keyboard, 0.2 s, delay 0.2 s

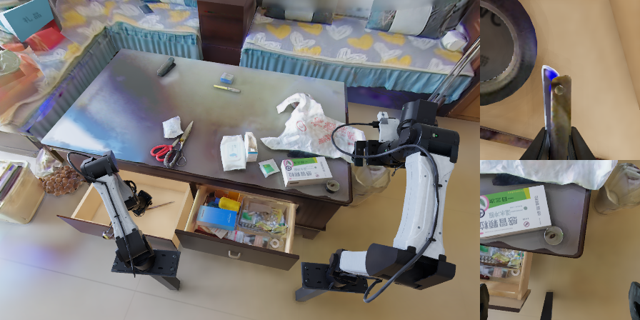R 393 588 418, 4 88 47, 100 -2 -5, 98. L -421 1161 536, 10 88 45, 56 -43 71, 15. Camera 1217, 2 82 57, 100 -3 0

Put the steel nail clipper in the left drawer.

L> d1 f3 w1 x15
